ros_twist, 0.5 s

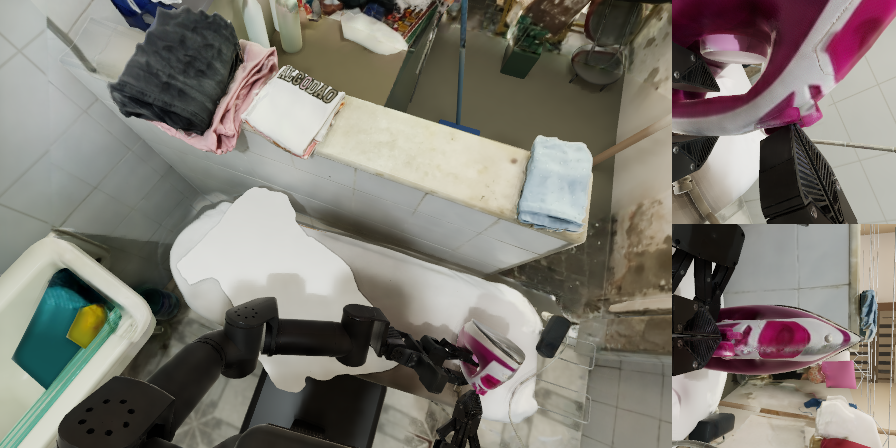R 213 -325 137, 98 -13 -12, -13 -99 -1, 0. L 269 -342 58, 4 -92 -38, -92 12 -38, 38. Camera 233 13 1012, 29 10 -95, 33 -94 0

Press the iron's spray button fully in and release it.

right_twist: {linear: {x: -0.054, y: 0.006, z: 0.001}, angular: {x: 0.00, y: 0.00, z: 0.00}}
right_gripper: {position: 0.000}
left_twist: {linear: {x: -0.002, y: 0.029, z: 0.053}, angular: {x: 0.02, y: 0.12, z: 0.07}}
left_gripper: {position: 0.000}
